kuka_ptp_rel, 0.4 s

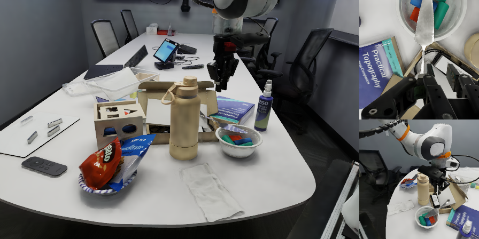R joints -6 0 -5 -135 -2 136 -5, 488 -100 206, -1 -2 -100, 9 100 -2, 25. Camera 71 569 457, 60 -67 -44, -73 -68 3

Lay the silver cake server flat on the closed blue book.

PTP_REL {A1 -0.75, A2 6.16, A3 0.02, A4 1.46, A5 0.87, A6 3.77, A7 -0.63}
GRIP(25.5)
